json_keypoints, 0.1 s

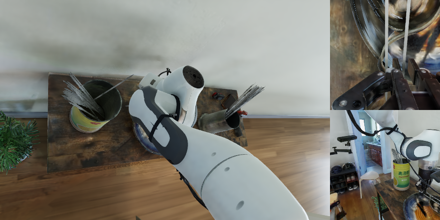R 615 -119 62, -1 0 -100, -100 -7 1, 19. Camera 447 197 769, 20 -51 -84, -12 -86 49
{"arm": {"points": [617.0, -119.3, 182.3, 634.5, -117.4, 62.0, 596.0, -120.1, 62.6]}}

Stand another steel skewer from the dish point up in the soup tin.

{"arm": {"points": [617.6, -118.5, 181.5, 636.2, -116.2, 61.4, 597.6, -118.9, 61.6]}}
